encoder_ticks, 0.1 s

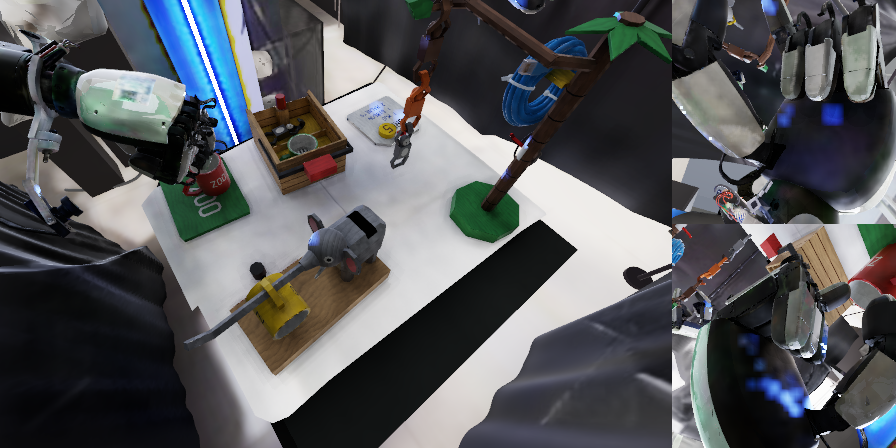R joints -54 -38 46 -31 44 -41, 312 -165 82, -20 27 -94, -61 -78 -9, 18, tips 15 93 76, 16 49 80, 15 73 13, 34 72 4, 50 73 -9. L joints 31 -35 61 27 -50 59, 494 231 255, 30 -49 -82, 49 -66 57, 34, tips 35 -105 68, 35 -44 70, 19 -73 9, 32 -72 -5, 47 -70 -19. Camera 668 -182 402, -41 33 -85, 60 80 2
1436,1614,2576,1694,2550,1586,18,15,93,76,16,49,80,15,73,13,34,72,4,50,73,-9,2399,1649,2742,2358,1481,2724,34,35,-105,68,35,-44,70,19,-73,9,32,-72,-5,47,-70,-19

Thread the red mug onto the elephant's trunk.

1421,1621,2573,1685,2562,1618,15,15,93,76,16,49,80,15,73,13,34,72,4,50,73,-9,2399,1649,2742,2358,1481,2724,37,35,-105,68,35,-44,70,19,-73,9,32,-72,-5,47,-70,-19
